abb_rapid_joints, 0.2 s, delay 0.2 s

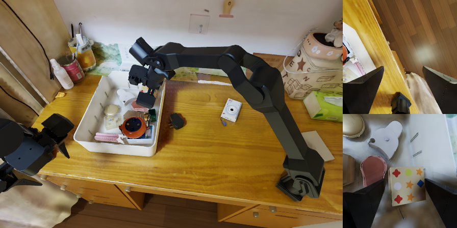R joints 9 137 115 -40 4 -25, 294 92 52, 30 36 -88, 95 -14 26, 69. L joints -49 58 56 -72 0 0, -80 229 164, -11 -24 -97, -91 42 0, 70. Camera -186 -62 566, 59 8 -81, 13 -99 0
T_ROB_R: MoveAbsJ [8.8,136.9,114.6,-40.0,4.3,-25.1], vmax, fine, tool0;
T_ROB_R: g_MoveTo 69.1;
T_ROB_L: MoveAbsJ [-48.6,58.0,55.5,-72.4,-0.5,-0.3], vmax, fine, tool0;
T_ROB_L: g_MoveTo 70.0;

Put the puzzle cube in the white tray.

T_ROB_R: MoveAbsJ [8.3,114.7,94.8,-40.0,1.9,-15.5], vmax, fine, tool0;
T_ROB_R: g_MoveTo 70.5;
T_ROB_L: g_MoveTo 70.4;
